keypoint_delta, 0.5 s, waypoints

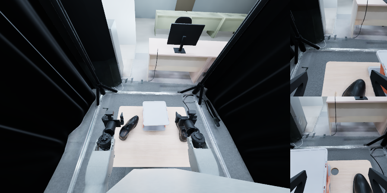R 296 612 293, 0 36 93, 100 1 0, 89. L -191 618 283, -1 37 93, 100 -1 1, 89. Base. Head 0 52. Camera 995, 3 81 58, 100 -3 0

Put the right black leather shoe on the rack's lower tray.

R495537505485503490484522498 L500500500 B500500500
